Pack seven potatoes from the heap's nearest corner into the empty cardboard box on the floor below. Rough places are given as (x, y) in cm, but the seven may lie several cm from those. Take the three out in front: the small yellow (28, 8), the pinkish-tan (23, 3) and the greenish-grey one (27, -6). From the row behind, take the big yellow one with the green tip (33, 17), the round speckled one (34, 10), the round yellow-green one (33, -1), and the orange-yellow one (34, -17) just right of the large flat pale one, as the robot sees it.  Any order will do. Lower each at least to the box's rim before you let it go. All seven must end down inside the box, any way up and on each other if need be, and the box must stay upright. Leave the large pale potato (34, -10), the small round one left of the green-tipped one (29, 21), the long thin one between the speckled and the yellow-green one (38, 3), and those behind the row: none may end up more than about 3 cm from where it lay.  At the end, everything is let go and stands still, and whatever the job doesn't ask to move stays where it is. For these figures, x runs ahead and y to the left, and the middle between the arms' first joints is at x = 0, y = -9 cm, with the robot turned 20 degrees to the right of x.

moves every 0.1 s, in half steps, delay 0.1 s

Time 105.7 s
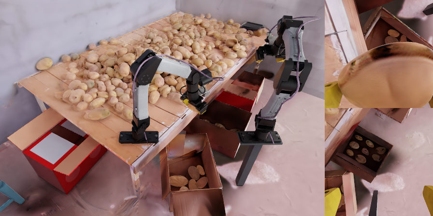C542 R635652508501590544600499500094 L541707470514599508564497424088

L488520429504492499490
L491526432504492499490
L493532435506492498490
L493536438506492498490
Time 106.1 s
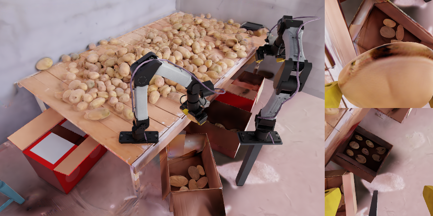C542 R635652508501590544600499500094 L540713457510599507564498423088

L491546442504494499490
L494552448503494500490
L493560451503494500490
L493566454503494500490
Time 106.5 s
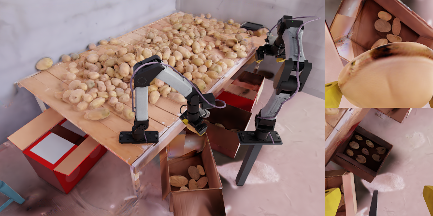C542 R635652508501590544600499500094 L538722447508600505564499423088

L493568457503494500490
L495568460503494500490
L498570463502494499490
L499572464502496499490
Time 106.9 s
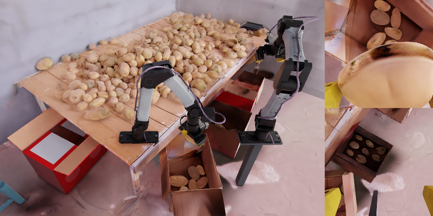C542 R635652508501590544600499500094 L537736439504600504564501423088

L499574467502496499490
L497576468500496500490
L499578470499498498490
L497576471497498500490
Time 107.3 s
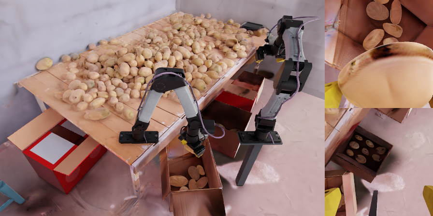C542 R635652508501590544600499500094 L537748434502600504564502423088

L497578474
L498578476497498500490
L499578477497498500490
L506576479497500500490
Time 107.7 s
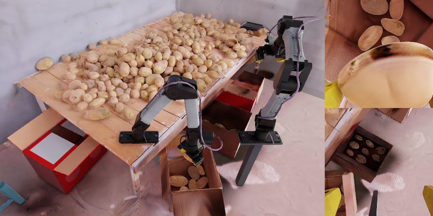C542 R635652508501590544600499500094 L535763431499600502564503423088

L512574480496500498490
L513574481
L510570487
L504560489
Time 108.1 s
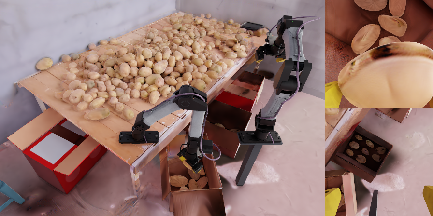C542 R635652508501590544600499500094 L536778429498600500563502423088

L505548491
L505536491
L504528492
L499522493
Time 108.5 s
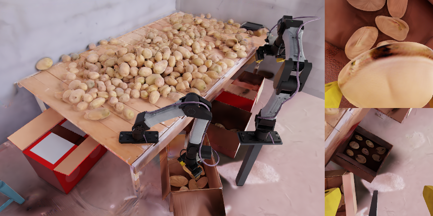C542 R635652508501590544600499500094 L537786428500600500563500423088

L495512497
L492508496
L492506496
L492510496
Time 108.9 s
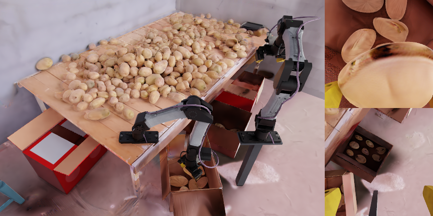C542 R635652508501590544600499500094 L537789428500600500564500423088

L489512496
L489512496
L487506497
L487500497
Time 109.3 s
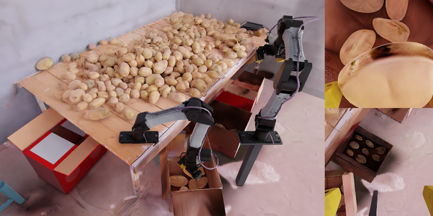C542 R635652508501590544600499500094 L537792428500600500564500423088

L489496496
L489496496
L487496497
L489496499
L491496502
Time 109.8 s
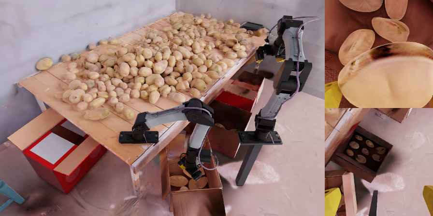C542 R635652508501590544600499500094 L537792427500600500563500423088

L491496502
L494496502
L497496503
L501496502
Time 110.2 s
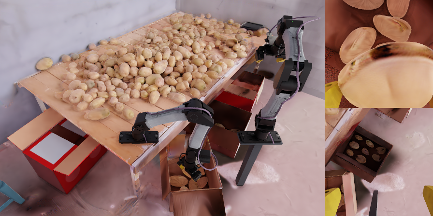C542 R635652508501590544600499500094 L536792427499600500564500423088

L501496502
L501496502
L504496502
L504496502
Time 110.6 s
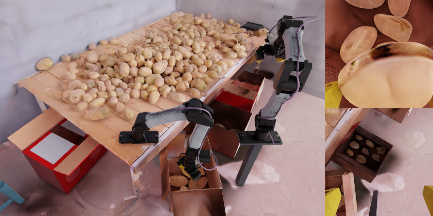C542 R635652508501590544600499500094 L535792428499600500564501423088

L506496501
L507496499
L507496499
L507496499499500498514
L504498499500500500508
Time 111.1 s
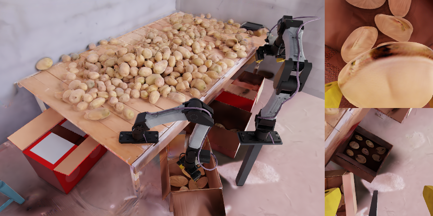C542 R635652508501590544600499500094 L536791428499600500564501423088

L503500500498500501507
hold
hold
hold
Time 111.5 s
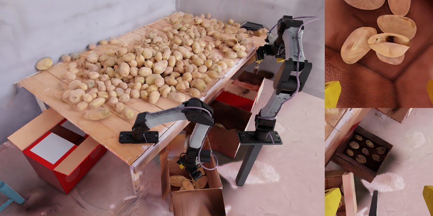C542 R635652508501590544600499500094 L536791428499600500564501423094

L499454498
L497404500
L499360498
L503348497
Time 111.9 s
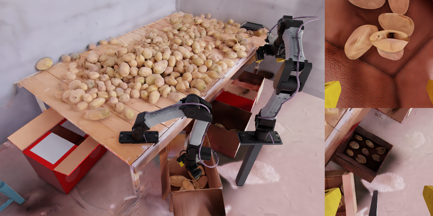C542 R635652508501590544600499500094 L537779427500600500564500423094

L492354499
L468364503502500512500
L457366504501500517500
L455366506501500517500
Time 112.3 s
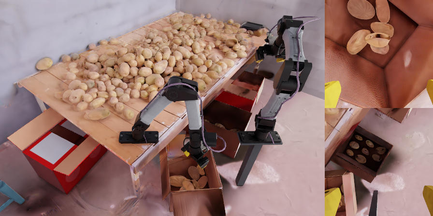C542 R635652508501590544600499500094 L542753427506600499564496423094

L458414506501500517500
L464460504501500517500
L471498503501500514500
L478506502500500510500
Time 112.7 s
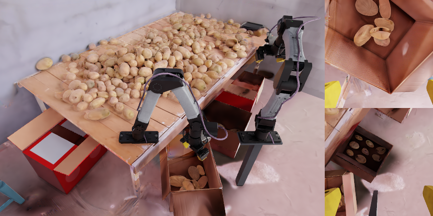C542 R635652508501590544600499500094 L538741427501600500564499423094

L490506500499500506500
L493506501
L494506499
L497506500
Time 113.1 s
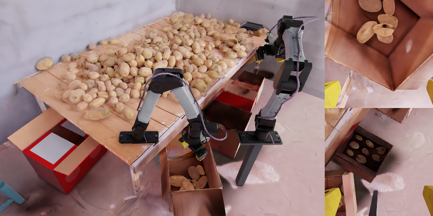C542 R635652508501590544600499500094 L537741428500600500564500423094

L497506500
L499506498
L499504498
hold
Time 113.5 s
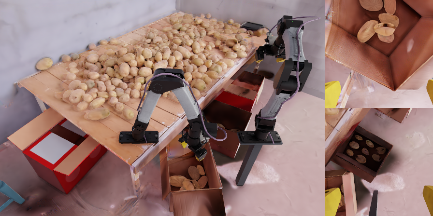C542 R635652508501590544600499500094 L536742428499600500564501423094

hold
hold
hold
hold
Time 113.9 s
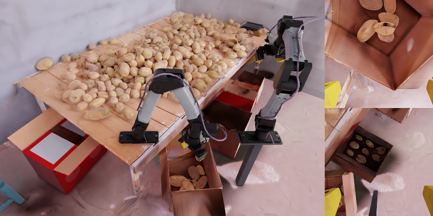C542 R635652508501590544600499500094 L536742427499600500563501423094

hold
hold
hold
hold
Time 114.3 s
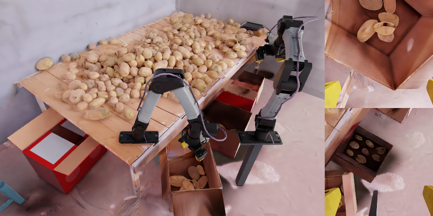C542 R635652508501590544600499500094 L536742427499600500563501423094

hold
hold
hold
hold
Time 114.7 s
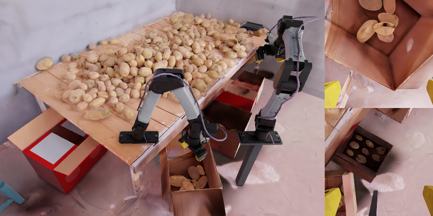C542 R635652508501590544600499500094 L536742427499600500563501423094

done
